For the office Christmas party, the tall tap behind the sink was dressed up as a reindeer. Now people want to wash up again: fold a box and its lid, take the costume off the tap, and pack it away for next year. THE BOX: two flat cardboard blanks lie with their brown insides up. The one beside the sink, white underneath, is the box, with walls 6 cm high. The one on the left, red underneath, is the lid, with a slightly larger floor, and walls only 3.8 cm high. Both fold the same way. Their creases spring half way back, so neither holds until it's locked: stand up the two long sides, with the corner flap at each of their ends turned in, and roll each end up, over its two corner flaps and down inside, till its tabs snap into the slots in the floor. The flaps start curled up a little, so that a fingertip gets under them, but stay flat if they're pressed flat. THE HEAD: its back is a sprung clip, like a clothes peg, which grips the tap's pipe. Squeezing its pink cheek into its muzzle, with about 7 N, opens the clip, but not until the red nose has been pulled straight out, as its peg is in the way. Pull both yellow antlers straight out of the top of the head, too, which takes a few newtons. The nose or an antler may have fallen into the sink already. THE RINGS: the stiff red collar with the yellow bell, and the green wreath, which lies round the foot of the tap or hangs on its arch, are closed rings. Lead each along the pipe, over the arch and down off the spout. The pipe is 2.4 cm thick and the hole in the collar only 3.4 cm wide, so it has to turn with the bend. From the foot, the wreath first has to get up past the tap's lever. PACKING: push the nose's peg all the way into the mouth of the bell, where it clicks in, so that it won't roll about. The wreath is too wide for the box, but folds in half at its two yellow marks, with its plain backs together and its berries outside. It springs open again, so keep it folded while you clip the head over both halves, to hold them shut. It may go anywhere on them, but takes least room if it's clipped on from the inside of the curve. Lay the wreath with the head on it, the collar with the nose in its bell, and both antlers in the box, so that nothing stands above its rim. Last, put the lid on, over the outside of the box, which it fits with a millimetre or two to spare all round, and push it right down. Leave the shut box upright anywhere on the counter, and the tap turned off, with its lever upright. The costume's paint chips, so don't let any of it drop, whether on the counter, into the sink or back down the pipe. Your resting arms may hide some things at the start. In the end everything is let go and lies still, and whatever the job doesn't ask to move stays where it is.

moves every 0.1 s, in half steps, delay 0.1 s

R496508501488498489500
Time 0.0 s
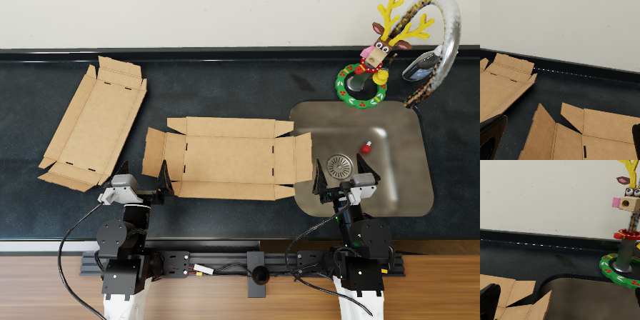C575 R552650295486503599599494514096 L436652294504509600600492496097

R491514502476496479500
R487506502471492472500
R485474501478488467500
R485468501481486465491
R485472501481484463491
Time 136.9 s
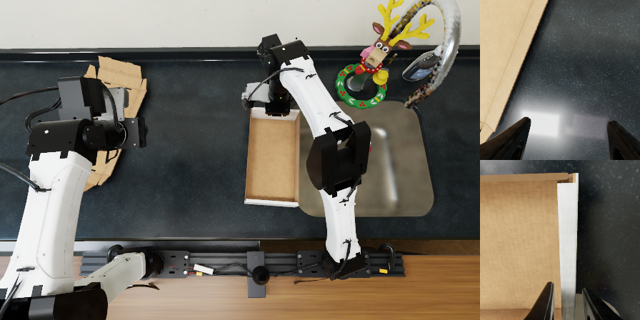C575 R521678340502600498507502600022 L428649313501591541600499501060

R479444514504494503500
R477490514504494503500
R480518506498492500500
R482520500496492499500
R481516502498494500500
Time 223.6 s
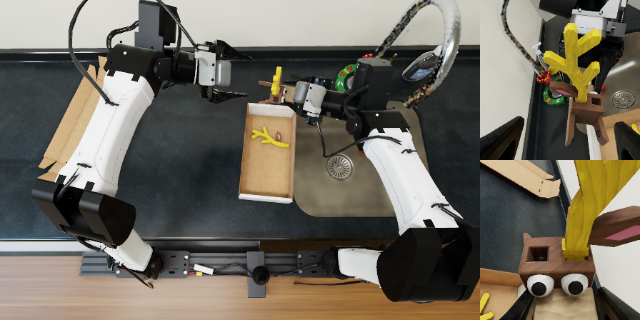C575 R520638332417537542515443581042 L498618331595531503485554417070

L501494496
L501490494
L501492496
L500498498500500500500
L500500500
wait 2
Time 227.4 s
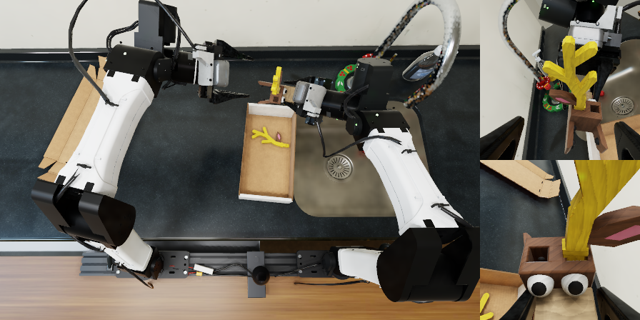C575 R520638332417537542515443581042 L499616330596527500485554417070

L502458482509502498500
L501458484511500498500
L501458484511500498500
L501458484511500498500
L501458484511500498500
L501458484511500498500
L501458484511500498500
L500500500500500500500
L500500500
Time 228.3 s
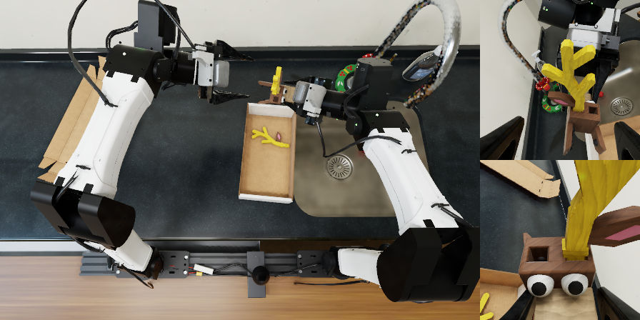C575 R520638332417537542515443581042 L499614329596527500485555418070

L499506504
L499506504
L500504502
L500502502500500500500
L500500500
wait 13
L522492494505502497500
L539486488511504494500
L543488480507504495500
L536496483
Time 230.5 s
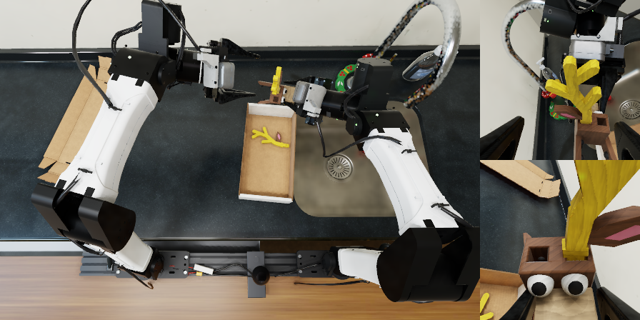C575 R520638332417537542515443581042 L503613328597524499485561422070

L528502492
L525510497493494503500
L516510499495494503500
L512508500495494503500
L512506502497494504500
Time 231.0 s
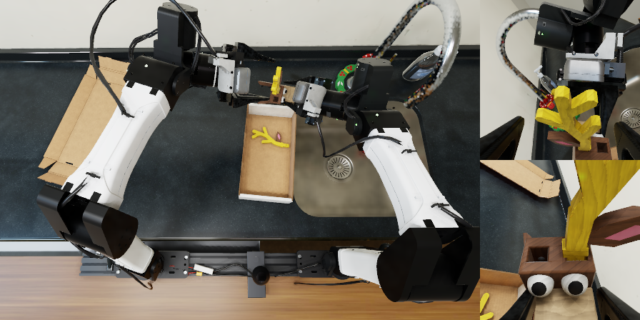C575 R520638332417537542515443581042 L509612326597522498484561422070

L514506501497496504500
L516508501497496504500
L516508503
L513510507498494502500
L507512507497494504500
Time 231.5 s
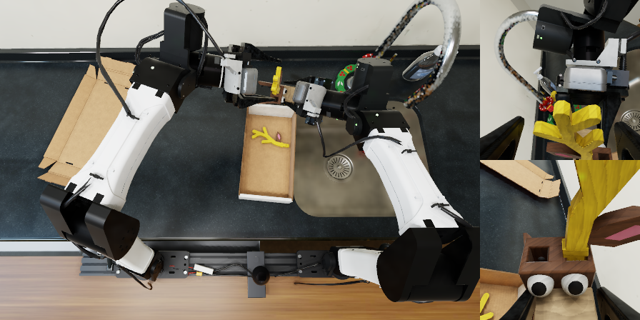C575 R520638332417537542515443581042 L513612326598522498484562423070

L503516507495494503500
L501512504495496503500
L501512504495496503500
L499510504
L499510504
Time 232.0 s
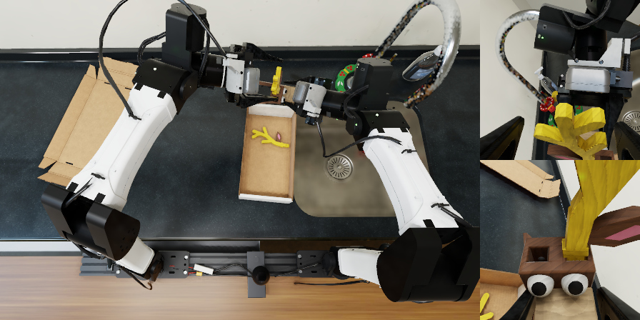C575 R520638332417537542515443581042 L513612326598522498485561422070

L501510504
L501510504
L499510504
L499510504
L501510504
L501510504
L499510504
L499510504
L501510504
L499510504
L499510504
L501510504
L501510504
L499510504
L499510504
L499510504
L501510504
L501510504
L499510504
L500510502
L500510502
L500510502
L500510502
L500510502
L500506502
hold
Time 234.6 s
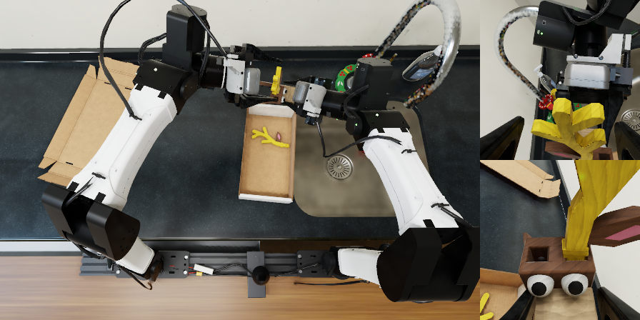C575 R520638332417537542515443581042 L513613327597523499485560421070

hold
hold
L500500500500500500494
L500500500500500500494
L500500500500500500488
L500500500500500500488
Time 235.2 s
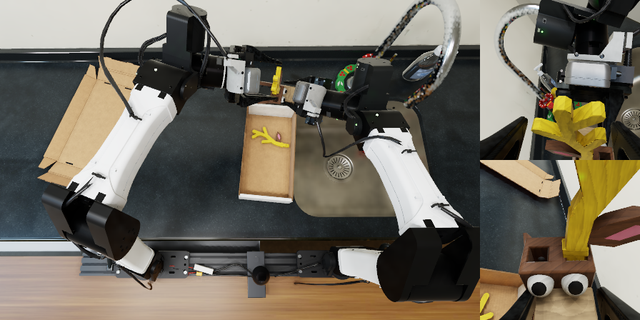C575 R520638332417537542515443581042 L513614327597523500485560421063

L500500500500500500488
L500500500500500500488
L500500498500500500488
L500500498500500500494
L500500500500500500494
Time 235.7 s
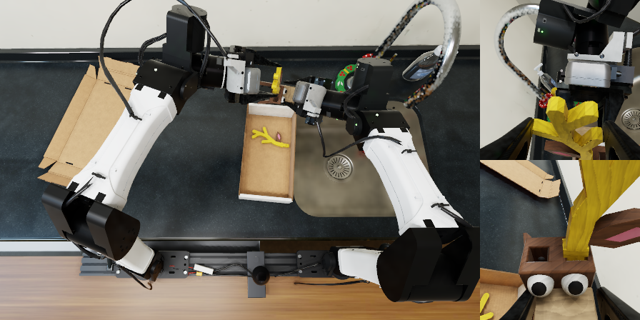C575 R520638332417537542515443581042 L513614327597523500485560421054

L500500500500500500494
L500500500500500500504
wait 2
R509516506497506495500 L502476482503506496500
R518532512491510492500 L503450464504514491500
R522540513490514490500 L503436454505516487500
R530552521489520485500 L505412438508524483500
R538568526485524483500 L506388422511530478500
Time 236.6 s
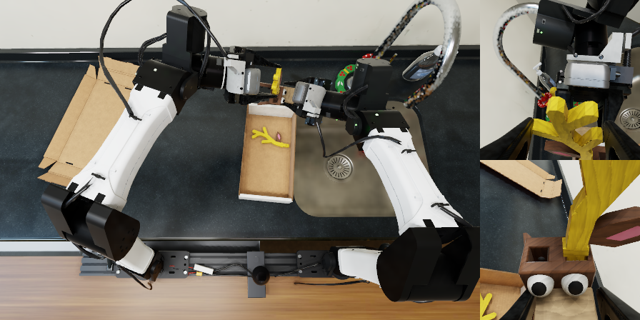C575 R520639332417538541515444582042 L513613326597524499485559421054

R539574526484526480500 L508378414512532474500
R533560517485520485500 L498404440510522480500
R525540507490514490500 L483446484506508489500
R520532502491510494500 L495478487499508494500
R516528501493508496500 L510490471495516495500
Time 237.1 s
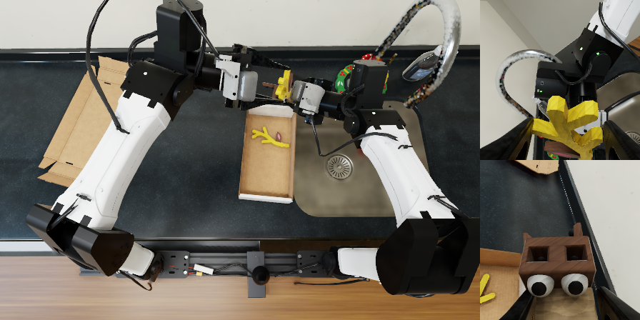C575 R523645335424546546518446582042 L514600316598515488481563425054

R515526499493506496500 L513480474499514494500
R515526499492506498500 L514472480506512493500
R515526499492506498500 L502470498509504494500
R513526498492506498500 L496470509513500495500
R513526498492506498500 L490472516513496495500
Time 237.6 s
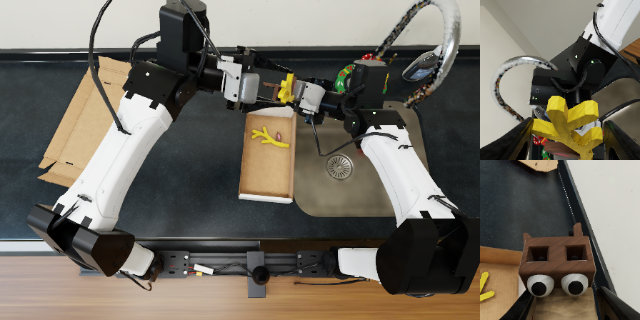C575 R523645335425546547518446582042 L515599314598514485480563425054

R513526498492506498500 L487474522513494497500
R513526498492506498500 L488478520513494497500
R513526498492506498500 L491484514509496498500
R513522498492506498500 L494492509504500499500
R510514500496504499500 L495496503502502498500
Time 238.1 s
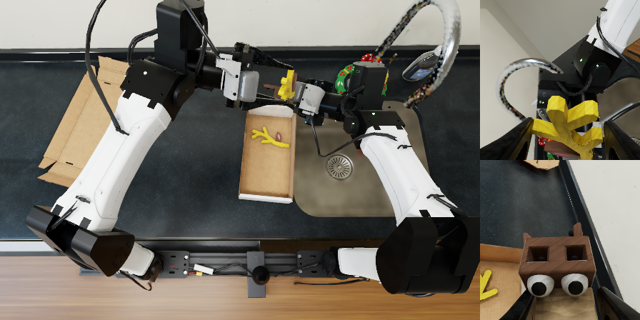C575 R524647335425548546519448583042 L515598314598514486481564426054

R506506501 L497496504
R504504499 L497494504
R504504501 L497494504
R504502501 L497494505
R504502501 L497494505
L495494505
L495494505
L495494505
L497494505
L497494505
L497494504
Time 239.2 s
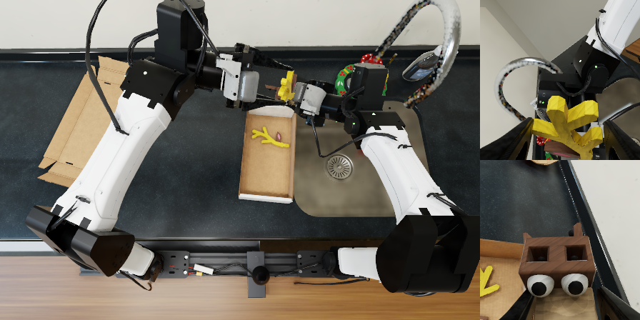C575 R525648335426548547520449584042 L515598314598514486480564425054

L497496504
L497494504
L497496504
L497494504
L497494504
L497496504
L497494504
L497494504
L497494504
R516474501504504503500 L500500508494500501500
R533448501509508508500 L502504513483496503500
R543424501512512513500 L505510517474494505500
R526424495512506511500 L505510517478494506500
R517406497518506514500 L506514522476492507500
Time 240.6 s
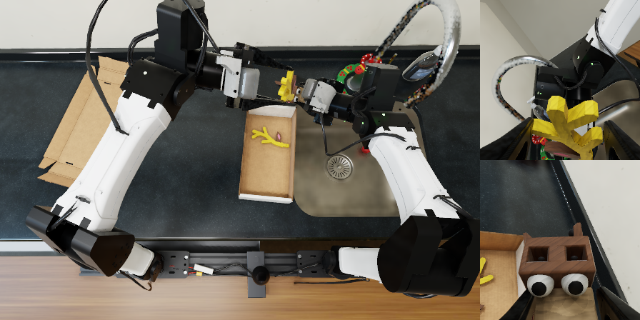C575 R531646336428547552526449582042 L515598314598514486480559422054

R514394501521506519500 L509518526472490508500
R524378505524510521500 L510522529469488510500
R513398498519506518500 L509518526474490509500
R511396494517504518500 L507518526474488509500
R513392495519506518500 L509518526471488510500
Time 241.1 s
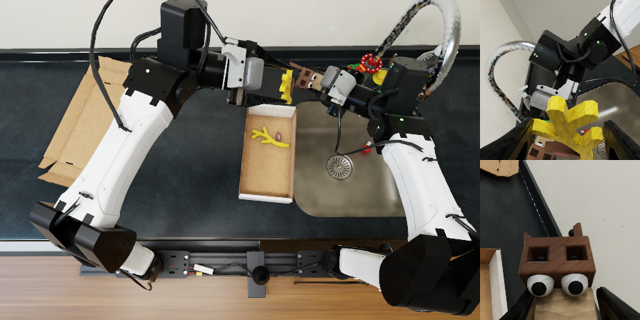C575 R536633339429534561538445574042 L515601316598517489482545412054

R521374496525508519500 L510522529467488512500
R512390490519506516500 L511520525476490509500
R517394489519506516500 L511520525476490509500
R526390493521510515500 L512520523474488509500
R536380493523512515500 L514522523469488510500
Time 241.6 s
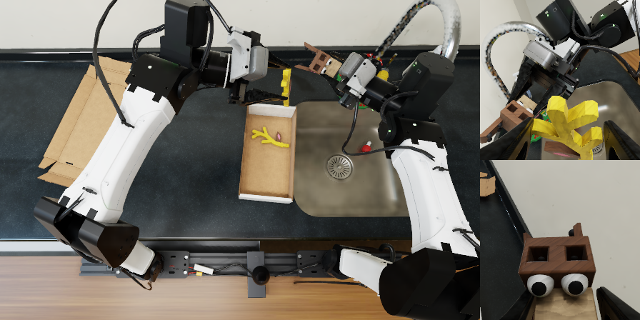C575 R541621340430521569547441566042 L516603319598520491485530406054

R523398488518508512500 L512520519476490507500
R527396489520510510500 L514522521474490509500
R535390491525514509500 L514522521472488508500
R549378492529520510500 L514526523467488510500
R533396490523516507500 L512522519474490507500
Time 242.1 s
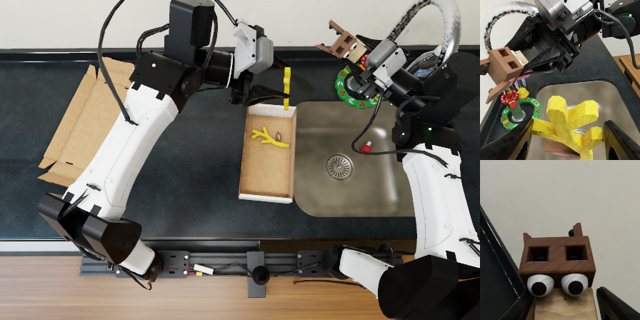C575 R550609342436508576557439555042 L516605320597523494490515402054

R537398491523518509500 L512522521474490509500
R547396491525522507500 L512524519472488508500
R559390492527528508500 L514526521469488510500
R565388491529530510500 L514528521467486512500
R566384487531532508500 L514530523465484511500
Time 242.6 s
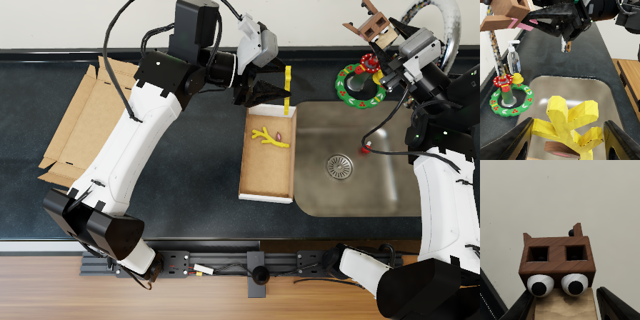C575 R561597342446495584567436539042 L517609322596528496497495400054

R564390485529532510500 L514528523467484510500
R567392481529532510500 L512528523465484509500
R570388478532534511500 L512530523463484511500
R566392477531532508500 L512528521465484511500
R568398475530532512500 L512528521467484510500
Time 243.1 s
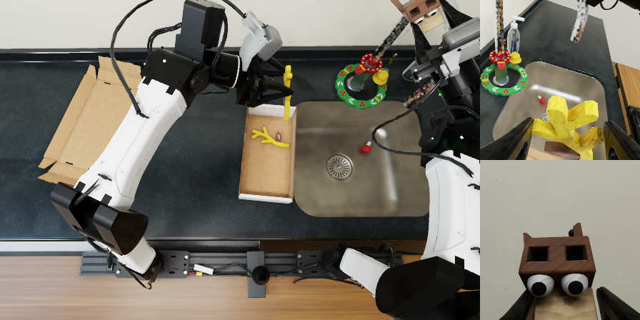C575 R575586342462480591575436517042 L518613324594533498507474404054

R575404473530534514500 L512528521467482510500
R573412474528532514500 L512526521469484510500
R581426476523534517500 L512530521467482512500
R586434477523534519500 L512530521467482512500
R584442478520532521500 L510528518467482510500
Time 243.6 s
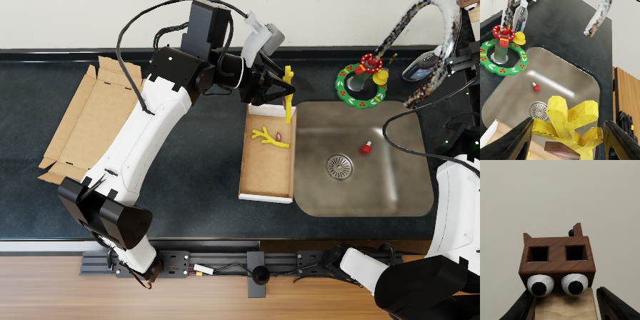C575 R587578338479468592580440498042 L519617326593538500517458411054

R590458482518532522500 L510528518467482510500
R593470482517534526500 L509530518467482510500
R591474482515532526500 L510530518469482510500
R591488482513532527500 L510532518469482510500
R594498480511532527500 L510530518469480510500
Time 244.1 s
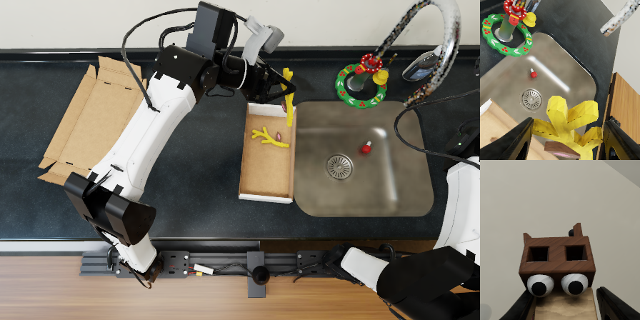C575 R604575336500460592585451479042 L519621327590543502529443423054

R591506482509532526500 L509530518469480510500
R592518480507532528500 L509530518469480510500
R592528480506532530500 L509530518469480510500
R590532478506532530500 L509532518469480510500
R589536475506530530500 L507532518469480510500
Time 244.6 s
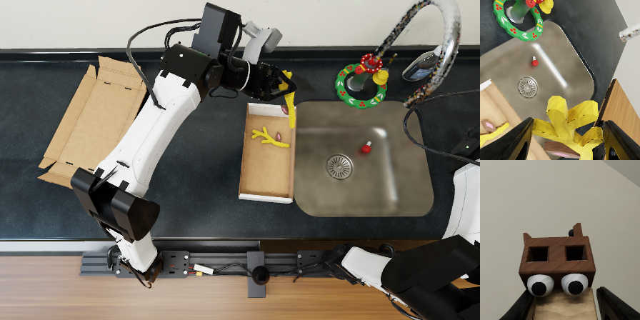C575 R620580333521460589586464464042 L520625329588548503540431439054

R587538473505530527500 L507532518471478510500
R585540473505530527500 L507532516471478510500
R581544472503530527500 L507532516471478510500
R579550471503530527500 L507532516469478510500
R578552469503532527500 L507534516471478510500
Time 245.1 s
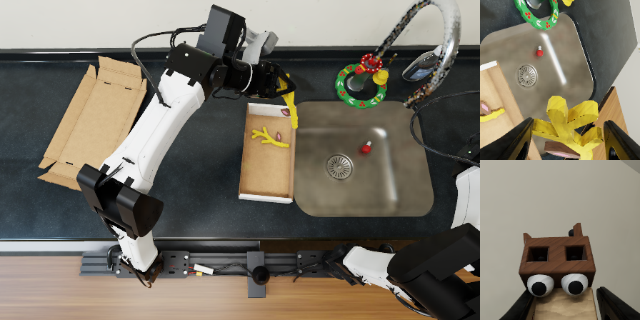C575 R637592328543467584583479449042 L520629330584554504551424460054

R558538477502524521500 L507526514480484508500
R554540474500524520500 L507526514480484508500
R555544469500526520500 L505526513478482508500
R565556464499528524500 L505532513476480509500
R553546472500524520500 L505528513480484508500
